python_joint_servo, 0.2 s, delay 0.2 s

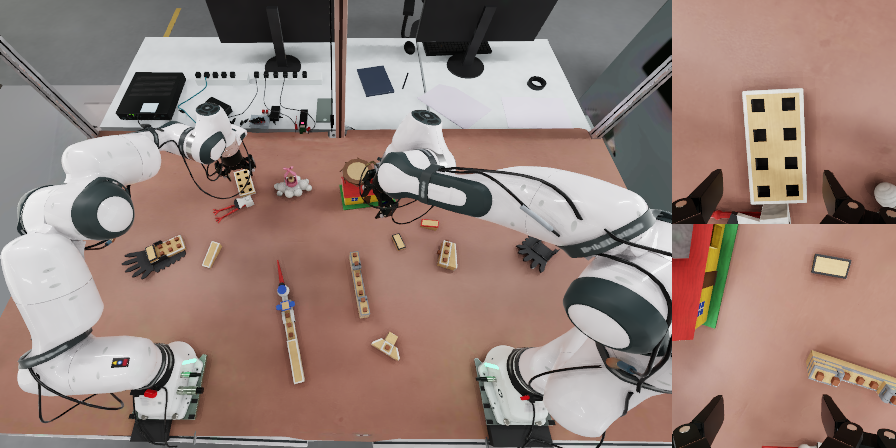R joints 49 14 -13 -110 23 126 85, 464 -101 237, -8 25 -96, -88 -47 -4, 83. L joints 3 43 -17 -90 18 131 -40, 691 400 78, 2 2 -100, 31 -95 -1, 83. Camera 1 -1 1046, 44 1 -90, 1 -100 -1
right.servo_j([0.855, 0.239, -0.221, -1.921, 0.404, 2.200, 1.481])
right.gripper.move(0.083)
left.servo_j([0.055, 0.742, -0.301, -1.576, 0.314, 2.278, -0.696])
left.gripper.move(0.083)

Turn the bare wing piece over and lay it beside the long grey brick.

right.gripper.move(0.084)
left.servo_j([0.056, 0.777, -0.297, -1.535, 0.285, 2.263, -0.712])
left.gripper.move(0.084)
